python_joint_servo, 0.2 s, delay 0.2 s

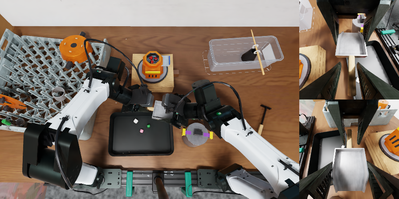R joints 27 77 42 -18 -39 -40, 247 -19 134, 16 77 -62, 98 -20 1, 70. L joints -16 97 67 -56 49 85, 264 48 136, -15 -73 -66, -98 20 0, 34. Camera 64 35 789, 33 1 -94, 1 -100 0
right.servo_j([0.464, 1.348, 0.737, -0.306, -0.678, -0.694])
right.gripper.move(0.070)
left.servo_j([-0.278, 1.694, 1.167, -0.977, 0.855, 1.478])
left.gripper.move(0.034)

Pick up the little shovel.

right.gripper.move(0.029)
left.servo_j([-0.279, 1.669, 1.142, -0.967, 0.858, 1.476])
